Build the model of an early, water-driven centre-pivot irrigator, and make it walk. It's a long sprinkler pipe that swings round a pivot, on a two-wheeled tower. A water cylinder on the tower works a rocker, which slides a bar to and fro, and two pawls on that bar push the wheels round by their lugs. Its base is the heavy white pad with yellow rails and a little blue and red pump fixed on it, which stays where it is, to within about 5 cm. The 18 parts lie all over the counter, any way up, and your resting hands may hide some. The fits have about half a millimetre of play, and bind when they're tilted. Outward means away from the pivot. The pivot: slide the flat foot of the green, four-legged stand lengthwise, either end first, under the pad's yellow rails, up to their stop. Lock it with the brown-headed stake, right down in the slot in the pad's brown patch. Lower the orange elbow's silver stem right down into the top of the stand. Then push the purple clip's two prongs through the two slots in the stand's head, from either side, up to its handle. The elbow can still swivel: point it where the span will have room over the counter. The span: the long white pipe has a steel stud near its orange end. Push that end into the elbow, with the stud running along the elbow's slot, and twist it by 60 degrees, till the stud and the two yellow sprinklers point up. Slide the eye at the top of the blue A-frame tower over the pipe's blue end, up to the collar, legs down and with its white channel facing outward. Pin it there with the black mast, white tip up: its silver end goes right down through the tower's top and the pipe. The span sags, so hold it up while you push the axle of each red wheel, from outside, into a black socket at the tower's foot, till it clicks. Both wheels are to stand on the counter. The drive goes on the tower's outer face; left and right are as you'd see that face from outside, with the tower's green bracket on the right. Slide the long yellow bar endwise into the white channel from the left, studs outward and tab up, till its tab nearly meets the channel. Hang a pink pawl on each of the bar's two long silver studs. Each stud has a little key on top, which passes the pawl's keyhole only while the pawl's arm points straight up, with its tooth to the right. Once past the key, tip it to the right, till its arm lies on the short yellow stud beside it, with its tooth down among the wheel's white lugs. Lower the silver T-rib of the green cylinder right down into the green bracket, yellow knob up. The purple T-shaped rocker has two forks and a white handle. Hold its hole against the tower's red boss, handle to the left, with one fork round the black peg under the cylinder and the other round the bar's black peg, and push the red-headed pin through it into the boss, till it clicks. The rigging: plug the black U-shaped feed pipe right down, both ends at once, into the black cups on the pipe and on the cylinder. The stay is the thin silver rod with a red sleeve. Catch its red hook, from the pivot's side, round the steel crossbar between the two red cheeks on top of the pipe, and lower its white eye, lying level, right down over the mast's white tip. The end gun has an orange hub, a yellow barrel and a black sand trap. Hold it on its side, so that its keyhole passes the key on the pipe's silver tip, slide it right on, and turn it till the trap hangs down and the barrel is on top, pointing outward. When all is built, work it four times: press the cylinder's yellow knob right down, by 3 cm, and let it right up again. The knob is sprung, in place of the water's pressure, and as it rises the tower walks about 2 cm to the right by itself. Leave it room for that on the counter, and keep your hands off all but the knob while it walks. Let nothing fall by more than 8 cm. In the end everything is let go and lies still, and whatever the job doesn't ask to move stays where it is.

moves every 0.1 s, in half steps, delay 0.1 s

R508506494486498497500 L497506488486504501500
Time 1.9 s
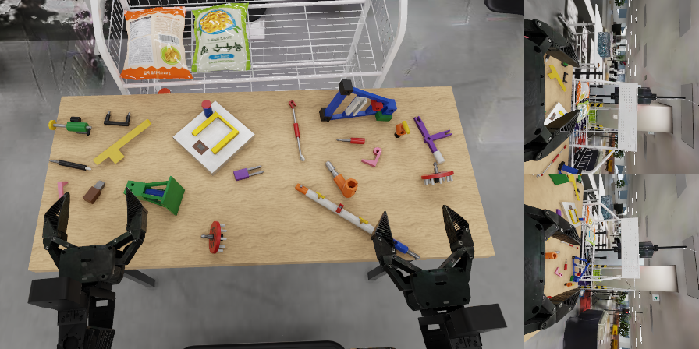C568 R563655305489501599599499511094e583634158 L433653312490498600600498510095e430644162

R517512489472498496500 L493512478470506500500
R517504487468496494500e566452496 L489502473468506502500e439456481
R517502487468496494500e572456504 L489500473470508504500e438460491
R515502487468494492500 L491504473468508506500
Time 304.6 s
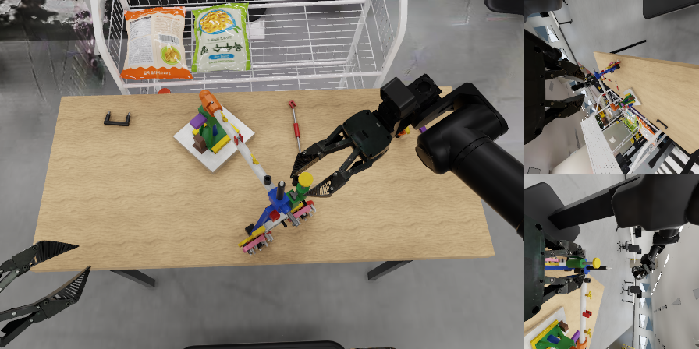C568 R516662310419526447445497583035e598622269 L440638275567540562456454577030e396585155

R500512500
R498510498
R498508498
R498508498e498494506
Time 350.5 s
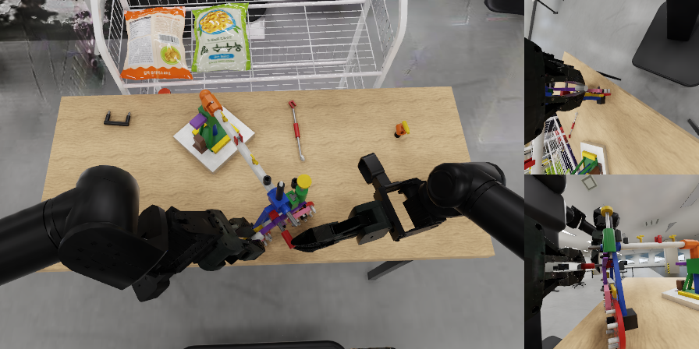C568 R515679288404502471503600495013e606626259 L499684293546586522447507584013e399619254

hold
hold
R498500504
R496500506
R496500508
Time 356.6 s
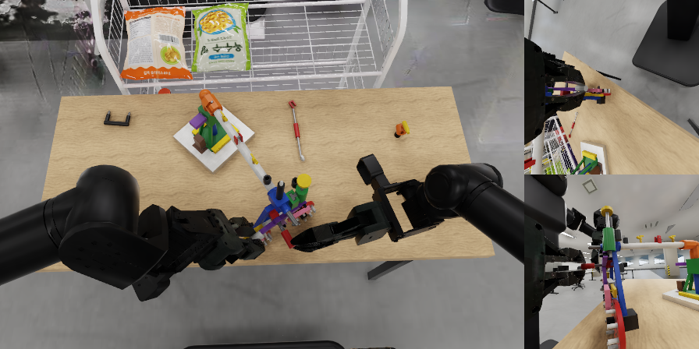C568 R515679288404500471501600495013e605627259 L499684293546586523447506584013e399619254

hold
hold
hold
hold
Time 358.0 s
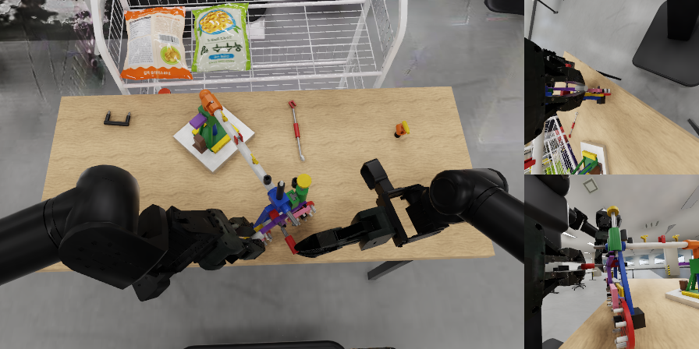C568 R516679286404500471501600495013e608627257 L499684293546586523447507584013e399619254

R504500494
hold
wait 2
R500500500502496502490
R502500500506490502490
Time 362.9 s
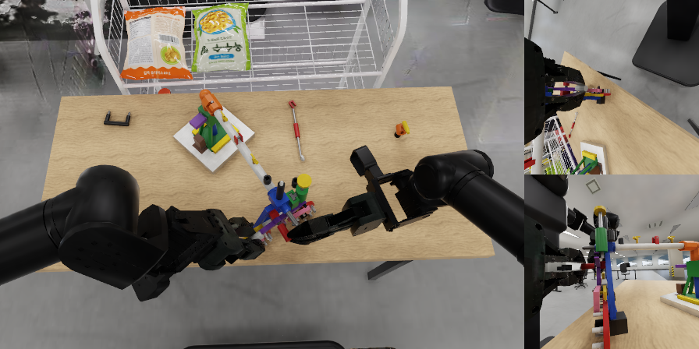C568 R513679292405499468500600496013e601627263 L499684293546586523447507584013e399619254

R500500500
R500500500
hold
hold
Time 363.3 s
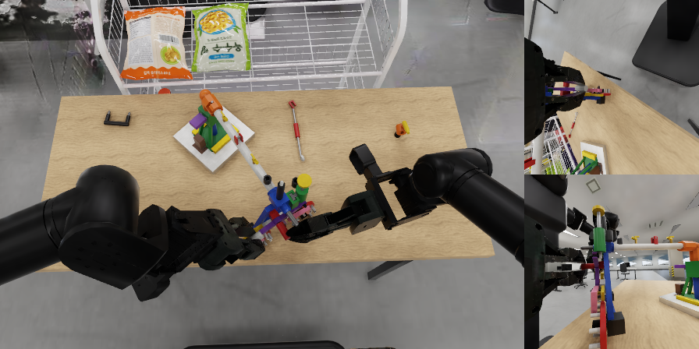C568 R513679292405499468501600497013e600627264 L499684293546586523447507584013e399619254

R500500502
R498500504
R498500504
R498500504
R496500506
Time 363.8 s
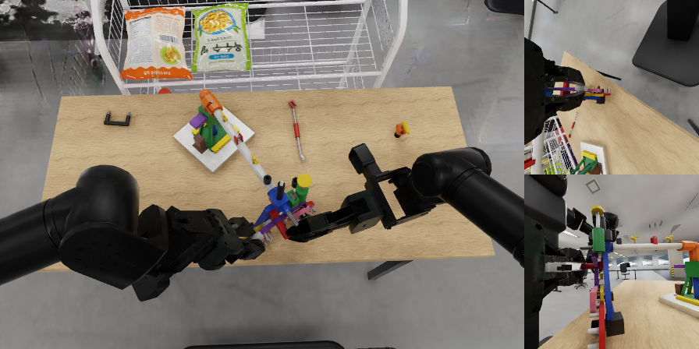C568 R512679292405499468500600497013e600627264 L499684293546586523447506584013e399619254

R496500506
R500500500
R500500500500500500490
hold
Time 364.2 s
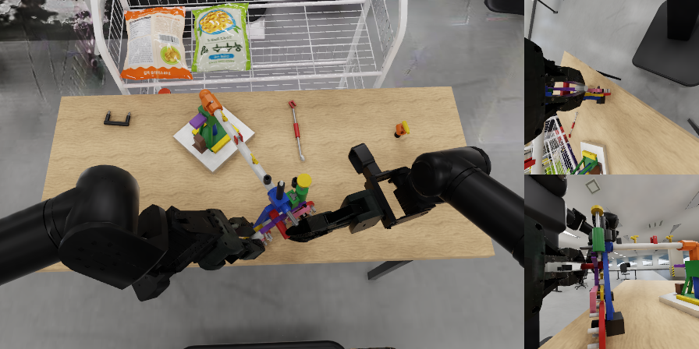C568 R512679293405499468501600496013e599627264 L499684293546586523446506584013e399619254

hold
hold
hold
R500500500500500500524 L500500500500500500514
R500500500500500500524 L500500500500500500511
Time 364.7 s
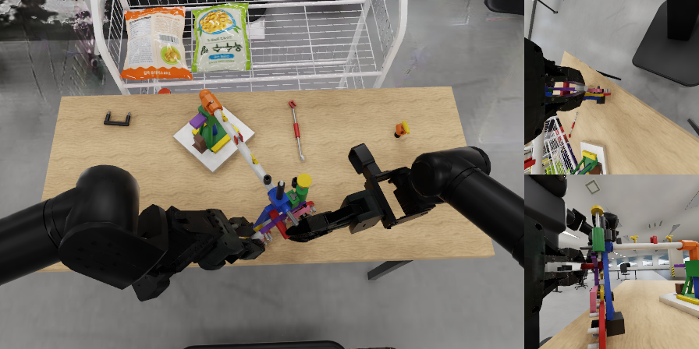C568 R512679293405499468500600496014e599627264 L499684293546586523447506584014e399619254

R500500500500500500520 L500502500500500500509
R500500500500500500508 L498502502
L496502504
L496502504
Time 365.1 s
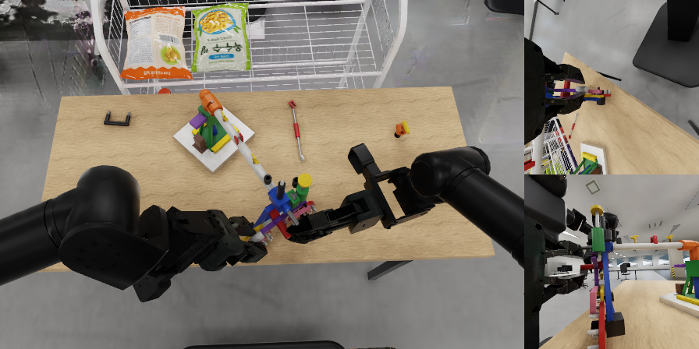C568 R512679292405499467500600496035e599627264 L500684293547586522447507584021e399619254

L496502504
L496502504
R514500505 L490490499
R528500510 L482478497
R543504516504502498500 L474462491
R555504521506504498500 L475454479500500500500
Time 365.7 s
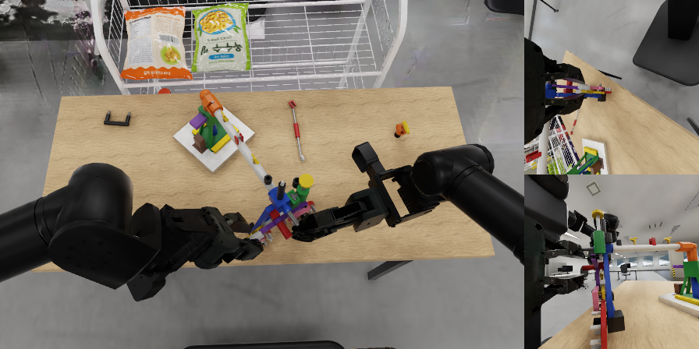C568 R516679294405498467500600496035e600626264 L497681293546586524446506584023e397617253

R559502527514510501500 L460456494502492500500
R556504531524516501500 L448464505502486498500
R545502521520514501500 L456474508502488498500
R525500527516512503500 L457492514502490498540
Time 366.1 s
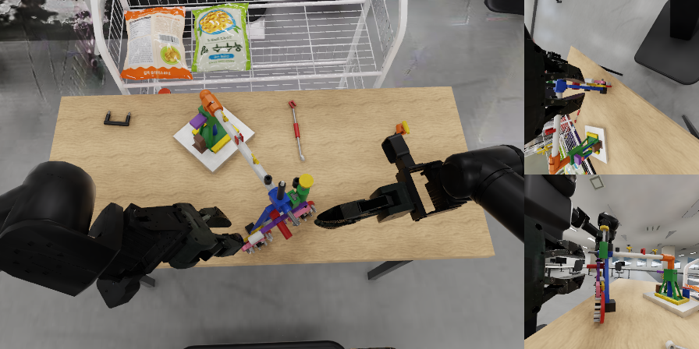C568 R527679300403502475500600508035e605624262 L488672295544585529439504579023e390611247

R510498541520512503500 L453506525502488498540
R511500549520514501500 L444512531500486498540
R510502531512508501500 L465510516498492498527
R514500529512508503500 L465512518500490500516
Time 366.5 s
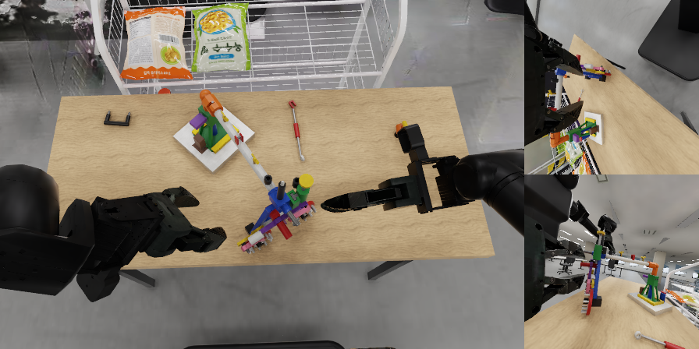C568 R530679308401503484499598521035e608624260 L478673301542583536432503573066e385608240

R518498539518512503500 L458516528500488498507
R524498545520514501500 L446520535500486498500
R518500529512510501500 L467514518500490498500
R525498523514508499500 L467516518500490500500
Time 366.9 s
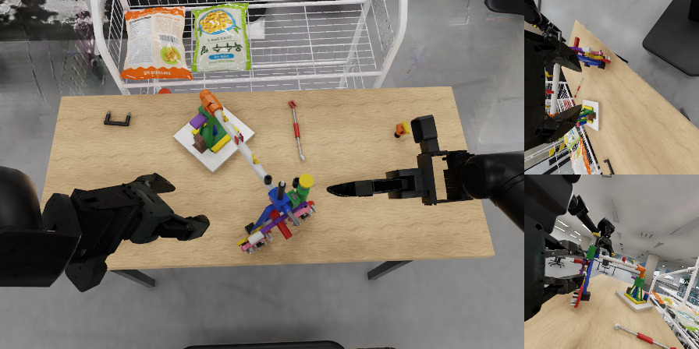C568 R533678315400503491500595532035e608624259 L470675308539582541426501568078e383607236

R535496526520508497500 L458518530500488498500
R542494530522510497500 L448522535500486498500
R525496517512506499500 L467516518500490498500
R529498516512506497500 L467516518498490498500
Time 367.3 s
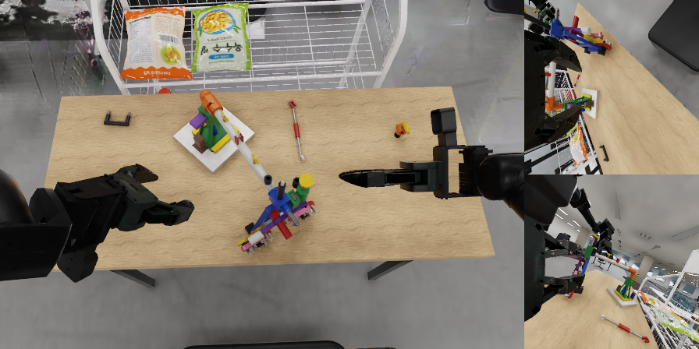C568 R539677321400505498503589545035e611623257 L460678316535581547420500560078e381606233

R539492522520508497500 L458520530500488498500e499510490
R547490525522510497500e517502477 L446524537502486498500e499512490
R527496512514506499500e509506482 L471518518498492498500
R529492512514506499500 L469518518498490498500
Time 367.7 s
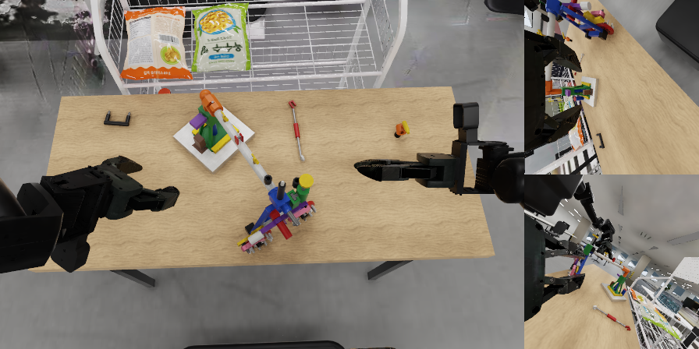C568 R547676326400507504508582556035e613623254 L451681323532580552415499553078e381607231

R539490514520508497500 L460518532502486498500
R549488519522510497500 L450524537502484498500
R530496510512506499500 L469518520498492498500
R530494508514504497500 L473520521498492498500
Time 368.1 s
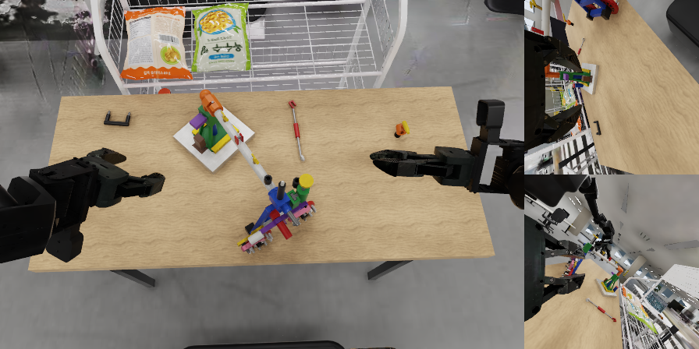C568 R554673329401507511512574566035e616622251 L442684331527578556410499544078e381608231

R541488510520504493500 L462522532502488498500
R551486515523506491500 L454526535502486498500
R532492510514504495500 L473522519498492498500
R532492504512504495500 L473522521498490496500
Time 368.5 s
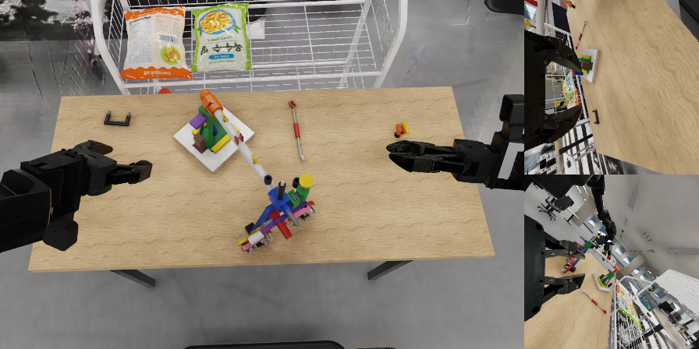C568 R561671332402509515517564575035e618620249 L433687338522577560407498536078e382610232

R542488506518504493500 L464524532500488496500
R552484509523504491500 L454528537500486498500
R532490504514504495500 L473520521500490498500
R534490502514504495500 L475520523500490498500
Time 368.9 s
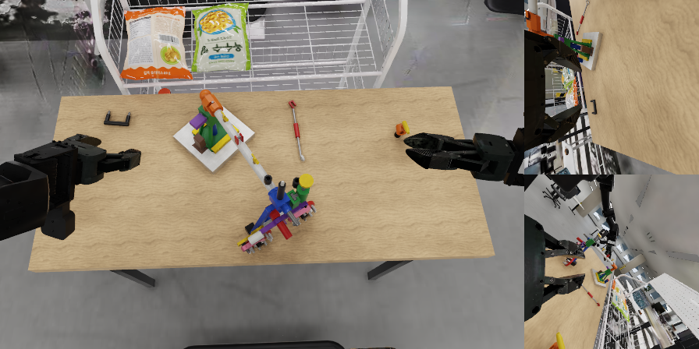C568 R569668334402511519522553582035e620619247 L425690346517575563404498528078e384613234

R538484502520504493500 L466528534500488496500
R550482505523504491500 L456530542502486496500
R532490502512502493500 L473520525500490498500
R534488500513502491500 L481526525500492498500
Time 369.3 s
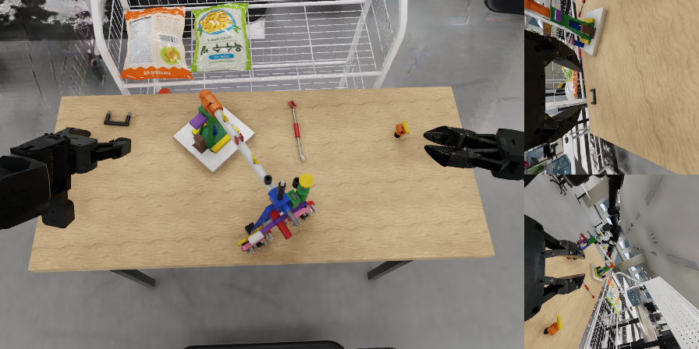C568 R577664335403513523526540588035e622617245 L416694354511574567402499519078e387616237

R544480498521500487500 L478534539502488498500
R550478499523500487500 L474542543500486496500
R550478497523502487500 L488542537500490496500
R550478495521502487500 L498538530500492498500
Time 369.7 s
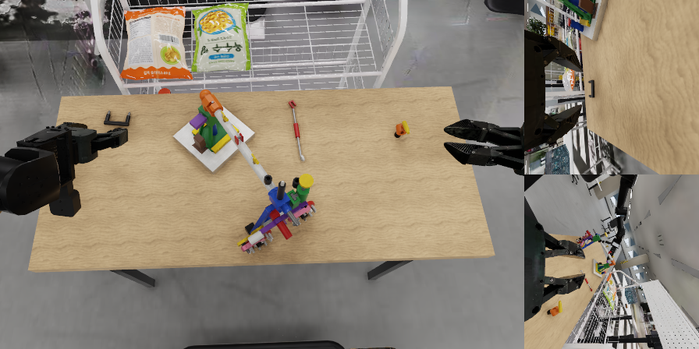C568 R584661335405517525528527592035e624615244 L412699361507572569401499511078e391620242

R542480494517500489500 L507536520
R526488495510500493500 L507524512
R524490497510500493500 L506512502
R524492495510500493500 L508506498
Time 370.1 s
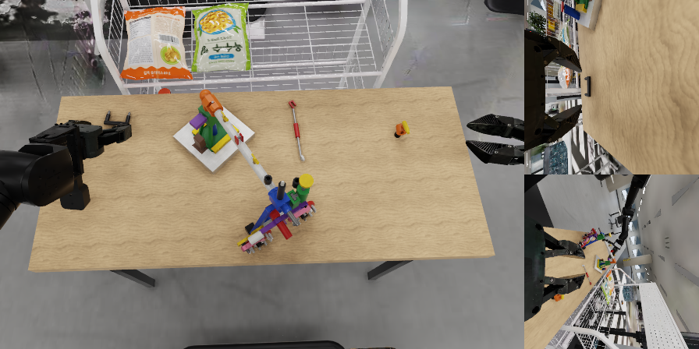C568 R592656334406520528530512595035e626613241 L410705367504572569400499507078e396624246

R522492497508502494500 L508504496
R518494497506500494500 L508504496
R514496497506500496500 L510504497
R514492499506500496500 L508504496
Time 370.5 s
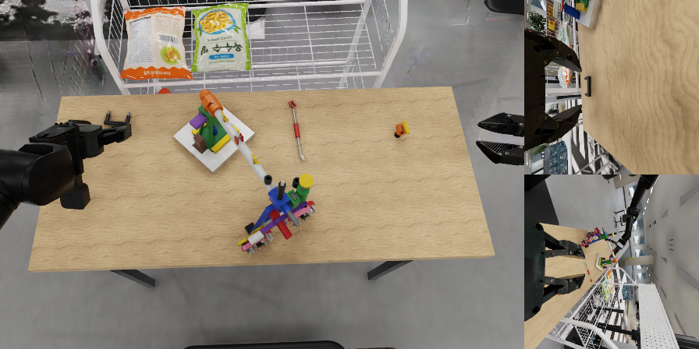C568 R596655334407522529531505595035e627612241 L410705367504572569400499507078e396624247

R516494497504500496500 L508506494
R516494497506500496500 L508506494
R510494499 L510506495
R504498500 L510506495
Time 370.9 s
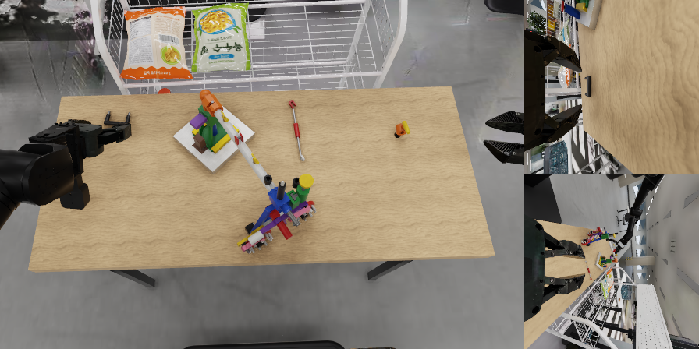C568 R598653334407523530531500595035e627612241 L410705367504572570400499507078e396624247

R502500498 L508506494
R502500498 L508506494
L510506495
L510506495
L508506494
L508506494
L510506495
L510506495
L508506494
L508506494
L510506495
L510506495
L508506494
L508506494
L510506495
L510506495
L508506494
L508506494
L510506495
L510506495
L508506494
L508506494
L510506495
L516520507500500498500
L521536519
L519540519
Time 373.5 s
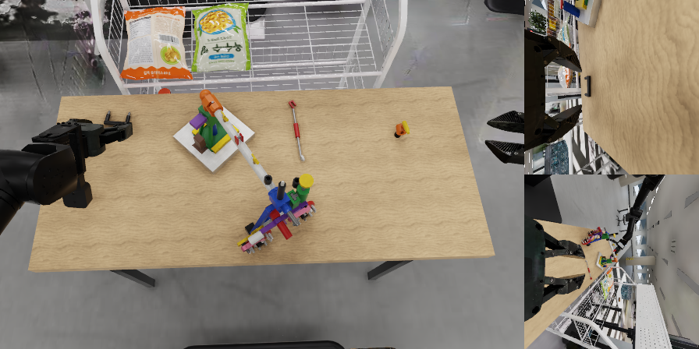C568 R599653333407523530531500595035e627612240 L411707369504571570400499506078e398625248

L507530518
L503524516
L507522512
L506514504498500498460
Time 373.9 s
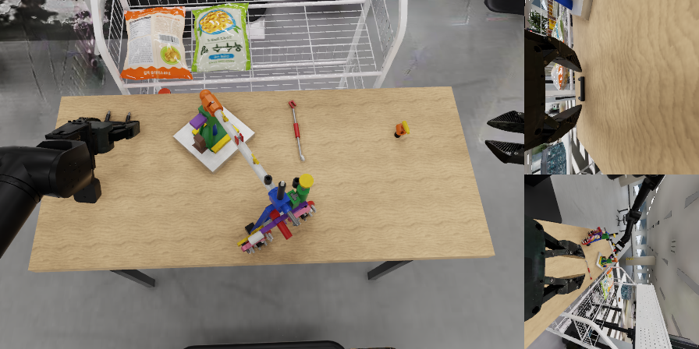C568 R599653333407523530531500595035e627612240 L412712373504571570400499506078e404627253

L506508498498500498460
L506504496498502498460
L507512490496502500460
L507512490496502500460
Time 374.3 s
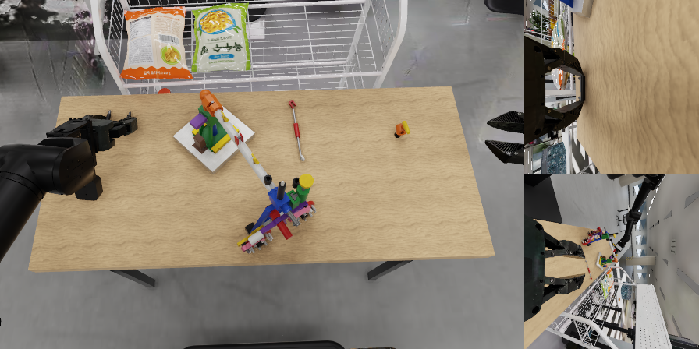C568 R599653333407523530531500595035e627612240 L412712375504571570400500506059e405627254

L507510490496502500460
L507502490
L506494492
L506478494
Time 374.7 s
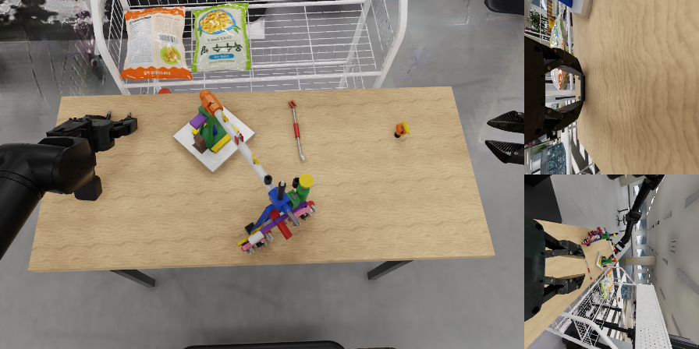C568 R599653333407523530531500595035e627612240 L412712374504572570400499506059e405627254

L508462496
L508472500
L510492501
L510504497
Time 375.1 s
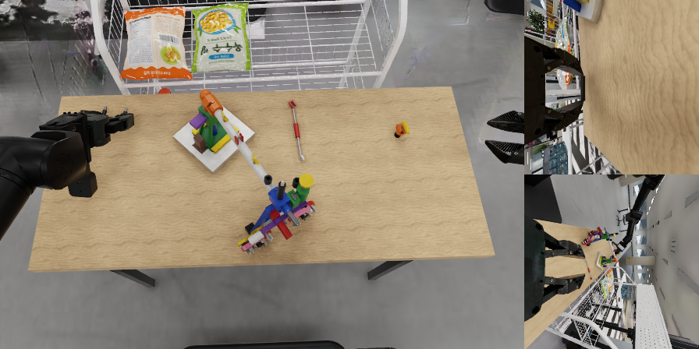C568 R599653333407523530531500595035e627612240 L412707374503572570400499506059e402625253

L510504495
L510504495
L508504496
L506504496
L508504496
L508504496
L508504496
L508504496
L508504496
L508504496
L508502496
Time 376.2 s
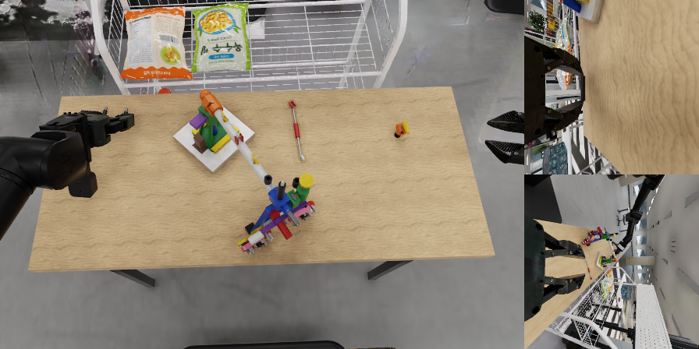C568 R599653333407523530531500595035e627612240 L412707374504572569400499506059e402625253

L506502496
L504500498
hold
hold
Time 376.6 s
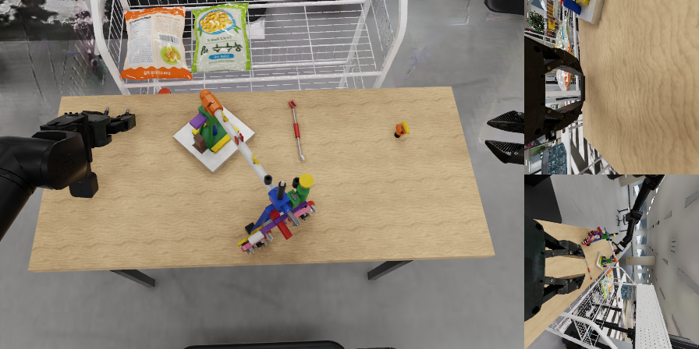C568 R599653333407523530531500595035e627612240 L413707374505572569400500507059e402625253

R474490497514498497492 L502472498497494490490
R448478493530494494492 L500444498495488482490
R433474484537490492494 L506424500495482478490
R431472486536492494500 L521432491491480473490
R433472486536492494500 L537444480492482471490
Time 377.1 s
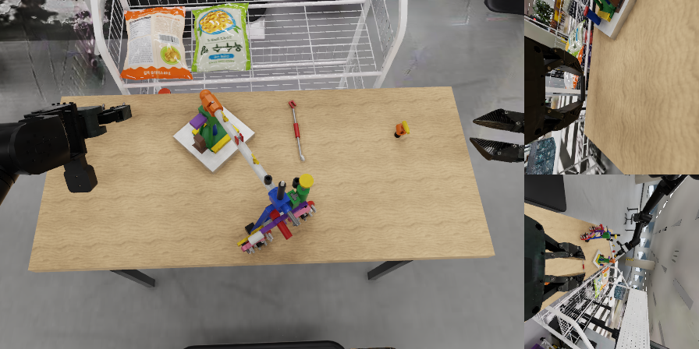C568 R589649332408521532527478594028e629610236 L415698372508575566401514496059e399622252

R433472486536490494500 L542454470492482471490
R435470486536490494500 L548466465492482471490
R435470488536492494500 L548468465491482473490
R437470488536492494500 L548466467491482473490
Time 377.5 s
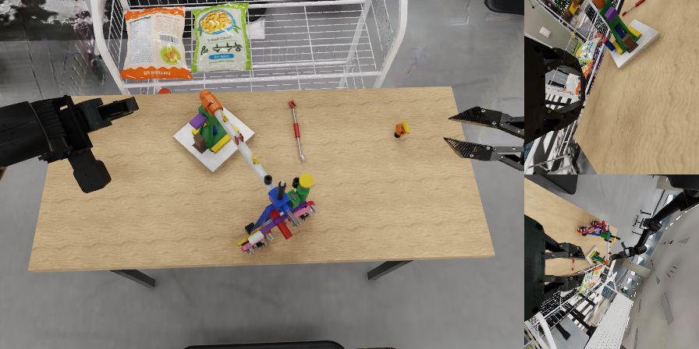C568 R575643330407518532520452585028e630609235 L424689365515577561408534480059e396623248

R437470486536492494500 L546460468492480471490
R435468488536492496500 L544456468492480471490
R435468488536492496500 L542456468491482473490
R434468490538492494500 L542452470492482471490
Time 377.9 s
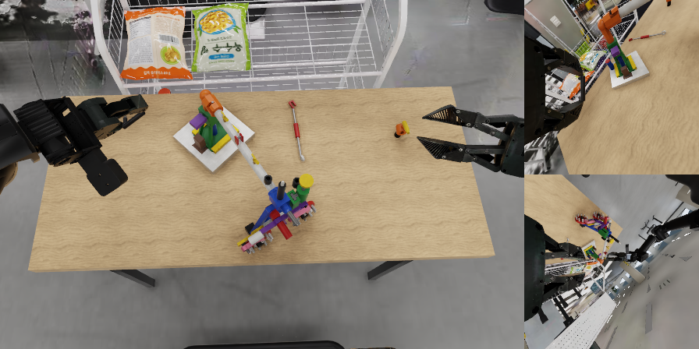C568 R562638328406514531512430570028e630609235 L435681358523578558421550464059e395626242

R434464490538492494500e494516504 L540450472490480471490
R434462490538490496500e492518504 L538450472489480473490
R434468490536492496500 L542448472492480471490
R434466490536492496500 L544450470492482471490
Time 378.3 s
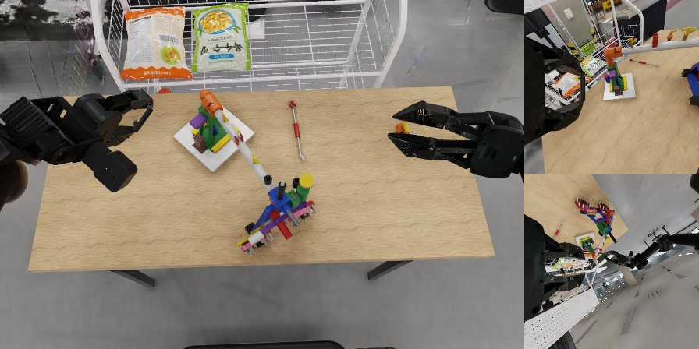C568 R549633326405511529504412548028e629612236 L443671351531577556440561449059e394629237

R434464490536492496500 L544448470492482471490
R434470490536494494500 L542446472492480471490
R432470490537496492500 L544448472492480471490
R430470490533502486500 L544448470492482471490
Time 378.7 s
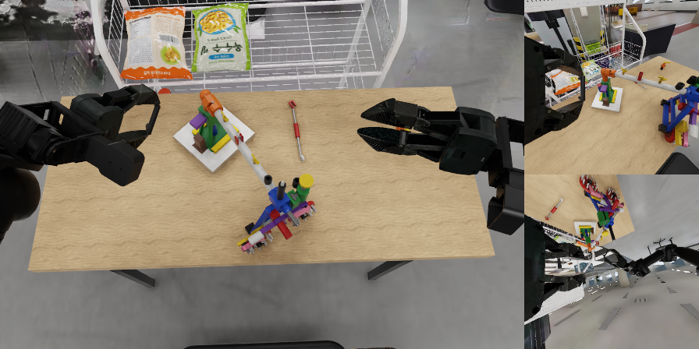C568 R537628324404509527498403526028e628613237 L450662346538575555459567438059e395632233

R431470488531508482500 L542446470492482471490
R431472484531508480500e509492482 L542444472492480471490e531536492
R429476482529508480500e501504490 L544446470492480471490e534538494
R429474484529508482500 L544446470492482471490
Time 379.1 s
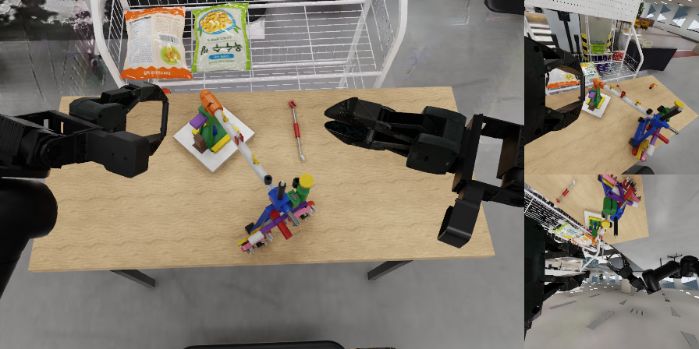C568 R522622323408516536483401500028e629611234 L460651339545570556487567427059e400639230

R427474484529508482500 L542444470492482471490
R427476484529508482500 L542444472492480469490
R427474484529508482500 L542446470492480471490
R425476486529508482500 L542448470491482473490
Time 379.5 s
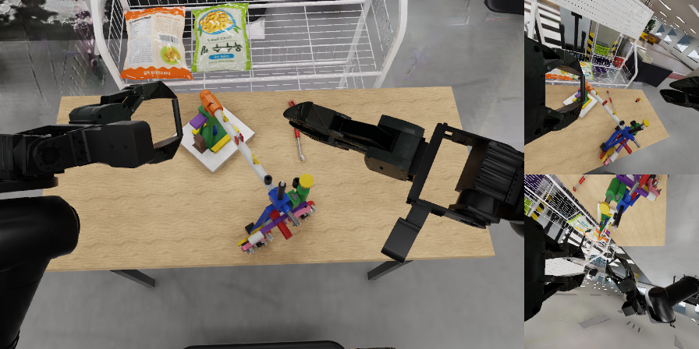C568 R508619322415521548467408481028e627616236 L468640333551564558512561422059e407645231

R425478484529508482500 L544448472491484473490
R425482482529508482500 L527468483497492484490
R425484482529508482500 L510488495
R429494476529508482500
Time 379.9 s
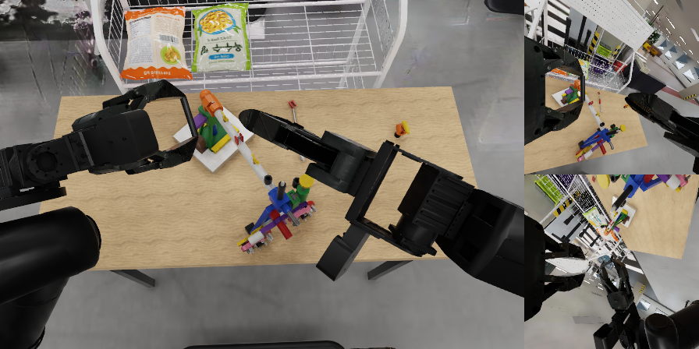C568 R496616321422523558452419467028e619626243 L474632329554559560527555421059e412648234

R434504468529506482500
R470530464527508479500
R502548464525508479500
R507540474513504489500
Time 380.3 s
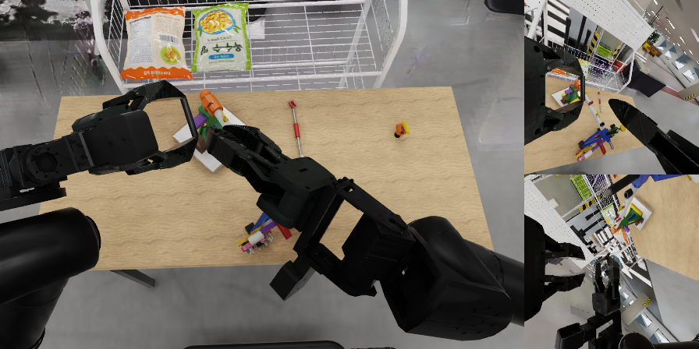C568 R486618316431519570436439453028e608635248 L474633329554559560527555421059e412648234

R490530501513502489500
R481524523519506485500
R481526523515506487500
R483516521508504492500
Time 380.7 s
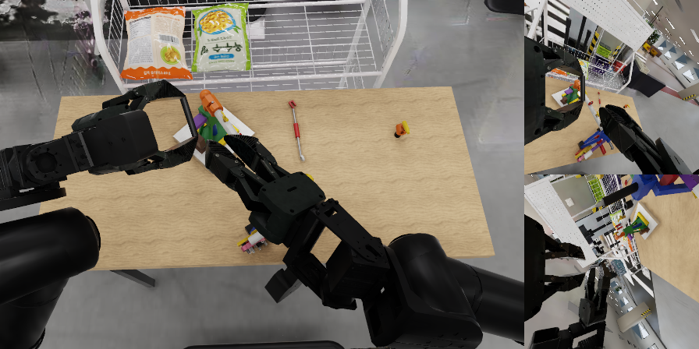C568 R485624317436516575429451449028e606638246 L474632329554559560527555421059e413648234

R483510519504502494500
R485504515504500496500
R489502513504500498500
R489504513504502498500
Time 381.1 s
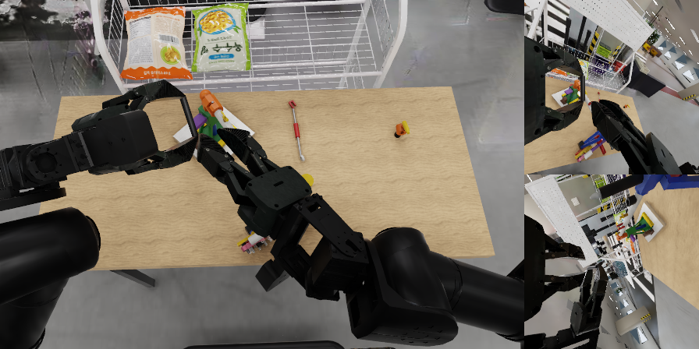C568 R482626320437515577426456449028e602640248 L474632329554559560527555421059e413648234

R489504511
R489504511502500496500
R489502511
R494502506
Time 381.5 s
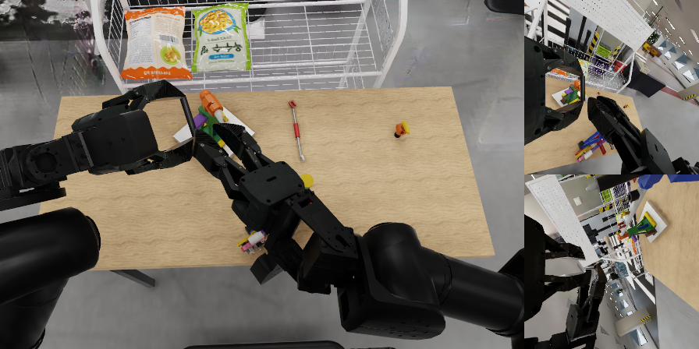C568 R480626322438514577425458448028e600641250 L474632329554559560527555421059e413648234

R498502502
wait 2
R485504511
R477504521502498500500
R477502521
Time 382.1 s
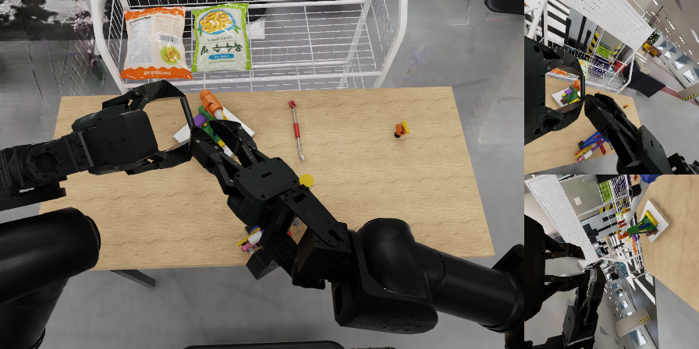C568 R478627324438514577425458448028e598641251 L474632329554559560527555421059e413648234

R485504519
R485504515
R487504513
R489502509502498500500
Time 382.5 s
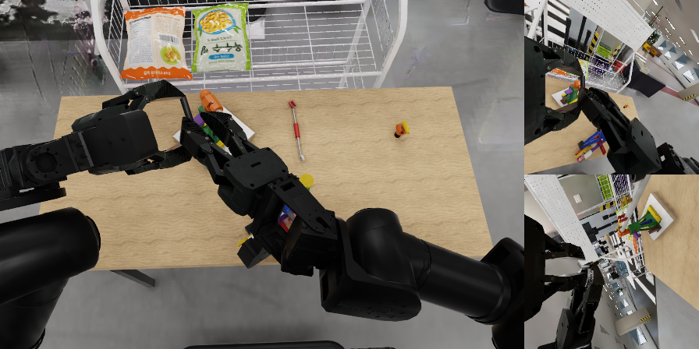C568 R475627328438514577426459447028e595642253 L474632329554559560527555421059e413648234

R491502510
R491502512
R489500511
R492500506500500500472
